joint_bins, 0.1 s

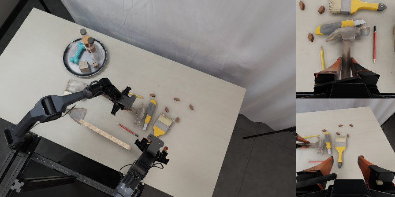R joints -19 55 -29 3 35 -3, 235 -339 162, 60 -11 -79, -17 -99 0, 74. L joints -43 143 -124 -23 64 64, 371 -117 42, -3 -41 -91, -99 11 -2, 25. Camera 117 -346 1242, 27 12 -96, 40 -92 0

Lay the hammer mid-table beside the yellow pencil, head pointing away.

128 128 128 128 128 128 190 129 124 128 137 126 101 0
